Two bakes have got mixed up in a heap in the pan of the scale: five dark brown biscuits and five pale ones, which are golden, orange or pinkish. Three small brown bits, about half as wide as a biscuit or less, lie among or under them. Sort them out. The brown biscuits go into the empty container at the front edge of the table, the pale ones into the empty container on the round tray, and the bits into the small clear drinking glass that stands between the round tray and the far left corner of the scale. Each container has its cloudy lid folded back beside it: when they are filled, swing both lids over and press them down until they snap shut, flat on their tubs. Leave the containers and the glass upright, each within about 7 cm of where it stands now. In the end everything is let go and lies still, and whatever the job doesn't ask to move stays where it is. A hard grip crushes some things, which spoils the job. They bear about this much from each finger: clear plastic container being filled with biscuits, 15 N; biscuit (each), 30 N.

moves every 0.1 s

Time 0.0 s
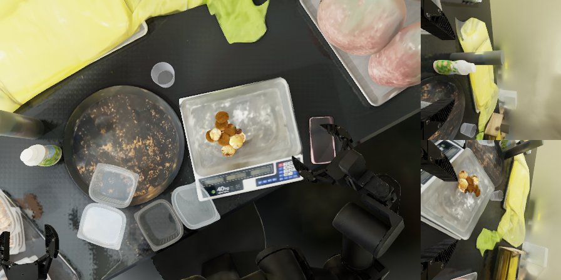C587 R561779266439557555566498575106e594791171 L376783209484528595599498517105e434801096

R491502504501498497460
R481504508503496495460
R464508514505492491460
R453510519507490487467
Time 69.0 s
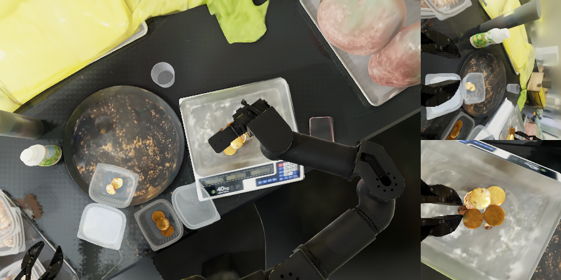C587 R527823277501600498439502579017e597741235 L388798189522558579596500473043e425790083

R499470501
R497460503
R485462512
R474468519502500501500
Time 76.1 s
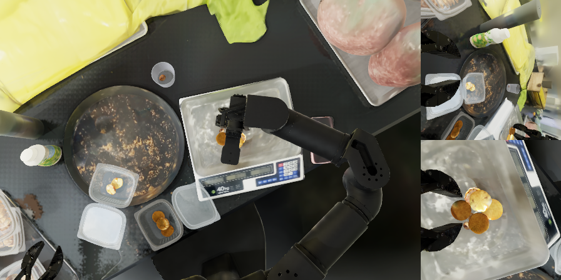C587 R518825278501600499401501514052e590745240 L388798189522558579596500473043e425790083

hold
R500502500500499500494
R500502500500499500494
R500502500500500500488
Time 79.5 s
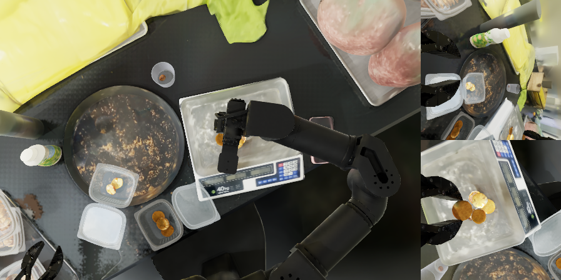C587 R515805274500600500401500513037e592740239 L388798189522558579596500473043e425790083

R500498501
R500498501
R500498501
R500498502
R500498502
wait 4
R495501492
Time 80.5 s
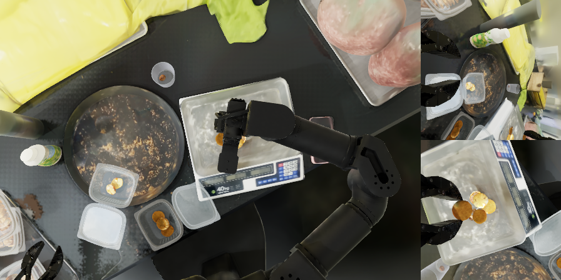C587 R515804274500600501401500514037e592740240 L388798189522558579596500473043e425790083

R489502484
R480504471499498500500
R475505462499497500500
R468507450499496500500
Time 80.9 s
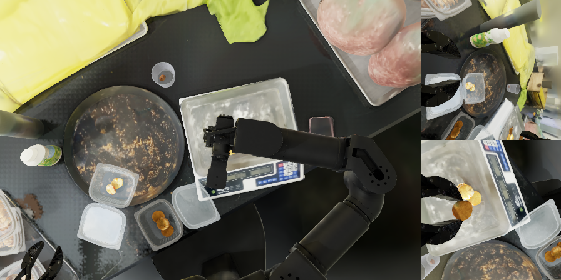C587 R506805262500600501401500513037e589741242 L388798189522558579596500473043e425790083

R463508444499496500500
R461508440499495500500
R462508440499496500500
R462509439499496500500
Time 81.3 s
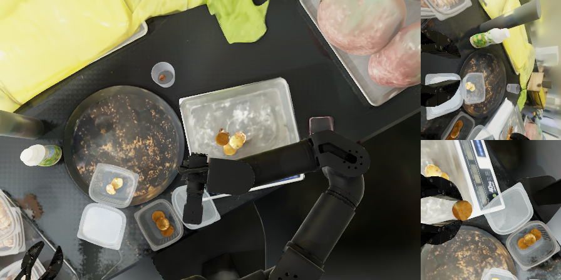C587 R490808240499600501400499510037e575746249 L388798189522558579596500473043e425790083

R462509438499495499500
R463514439499495499500
R463518441499496500500
R466526442499496499500e423505505
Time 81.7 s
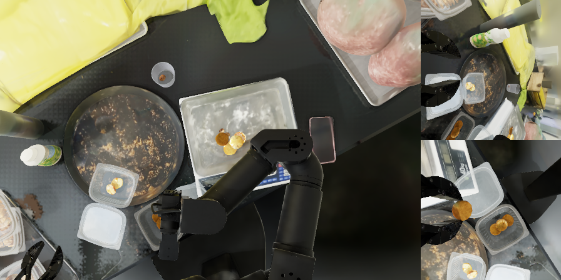C587 R474814217499600501400499506037e548752255 L388798189522558579596500473043e425790083

R468531444499495499500e422502498
R473530455500496499500
R476529460500497499500
R484532472
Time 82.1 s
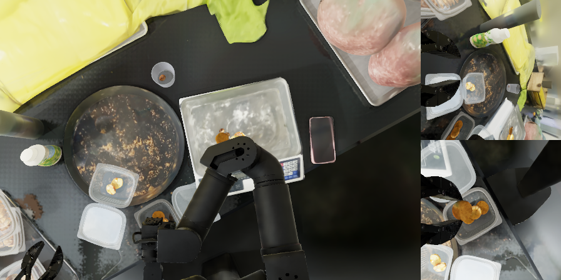C587 R462825199499600501400499501037e523756252 L388798189522558579596500473043e425790083

R491536482
R498535493e492513493
R501532496e498512495
R502525499
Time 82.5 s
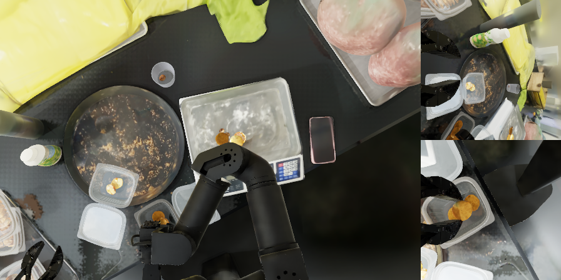C587 R460838196499600501400499501037e519761249 L388798189522558579596500473043e425790083

R503521498
R501511499500499499514
R501504499500499499513
R501501499500500500510
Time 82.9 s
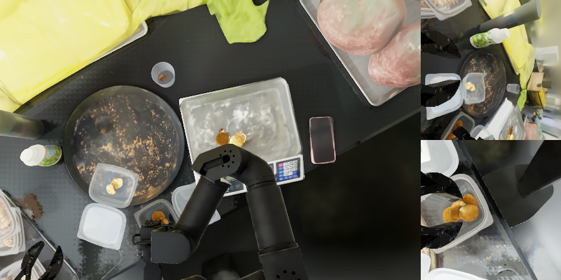C587 R461841196500600501400500500047e519763248 L388798189522558579596500473043e425790083

R501501499
R501501499
hold
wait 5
R500490500
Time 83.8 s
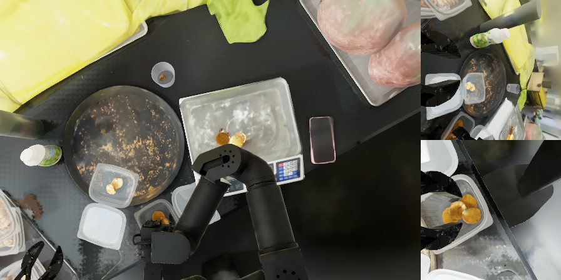C587 R461841196500600500400500501049e519763248 L388798189522558579596500473043e425790083

R500480500
R500466503
R502457505
R511458518
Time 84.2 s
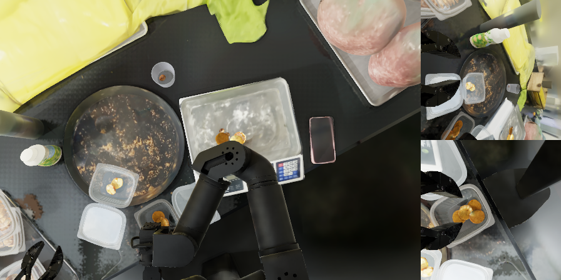C587 R463828197501600500400501500049e522756251 L388798189522558579596500473043e425790083

R520464528
R530466539
R536466544
R540471550501507501505e578470505
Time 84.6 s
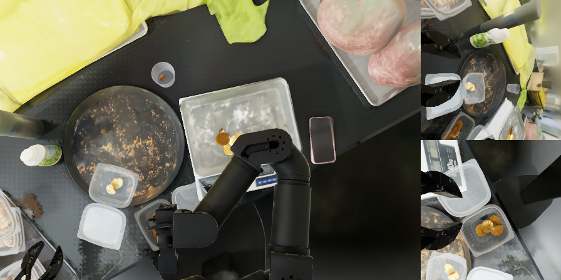C587 R476815212501600500400501502050e544748256 L388798189522558579596500473043e425790083

R541477552501514501505e578472496
R542484555501521501500
R543490554501527501500
R544494553501528500500
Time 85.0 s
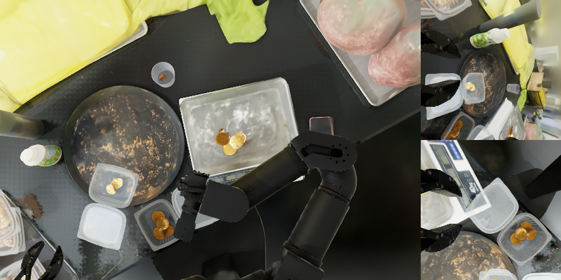C587 R494810233500600500405500532054e574741250 L388798189522558579596500473043e425790083

R545496553500528500500
R545496554500528501500
R545496553501528500500
R539497546501524500500
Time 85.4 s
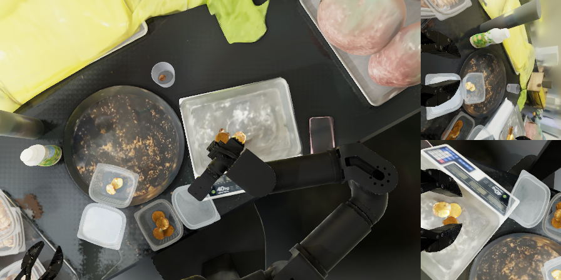C587 R512809254500600500425500566054e592739240 L388798189522558579596500473043e425790083

R533497539500521500500
R524497529500515500500
R517498521500511500500
R508498511500505500500
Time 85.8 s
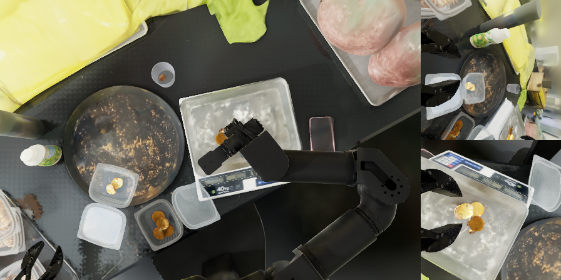C587 R521809264501600500439501579054e597738235 L388798189522558579596500473043e425790083

R503498505
R500498501
hold
hold
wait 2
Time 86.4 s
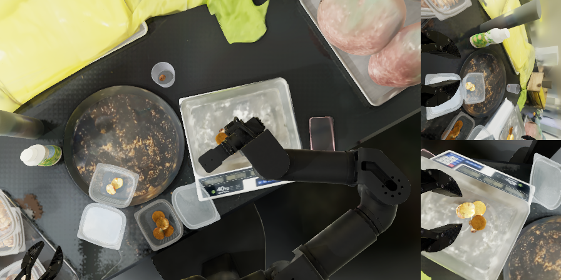C587 R521808265501600500439500579054e597738235 L388798189522558579596500473043e425790083

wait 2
R501512501
R502523501499500500500
R503530498
R502531498
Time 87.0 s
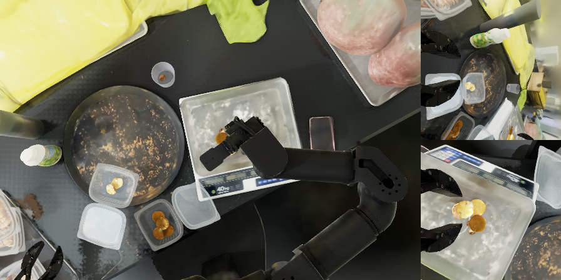C587 R521816266500600500439500580054e597739235 L388798189522558579596500473043e425790083

R501525498
R502518497
R500511498
R500508499
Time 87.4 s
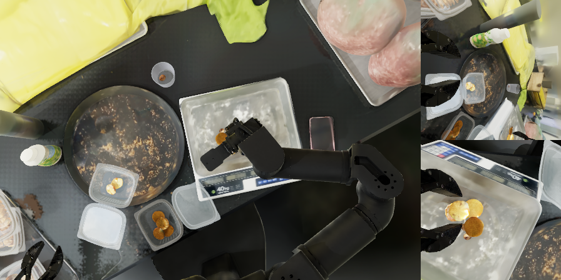C587 R522822265500600499439501580054e596741235 L388798189522558579596500473043e425790083

R500504500
R500502499
R500502499499500499494
R500502499499500499494
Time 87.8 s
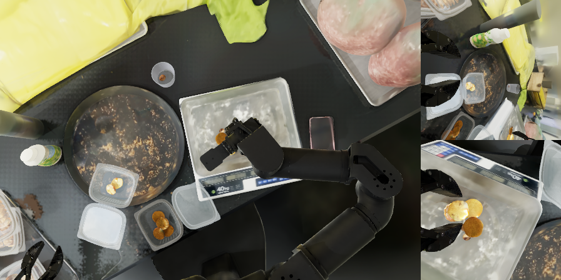C587 R522823265501600499439502579051e596741236 L388798189522558579596500473043e425790083

R500501500500500500488
R500500500500500500488
R500501500500500500488
R500501500500500500488
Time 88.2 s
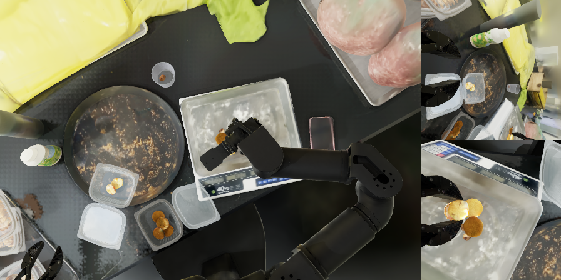C587 R522823265501600499439501580039e596741236 L388798189522558579596500473043e425790083

R500500499500500500491
R500500499500500500492
R500501500500500500494
R500501500500500500504
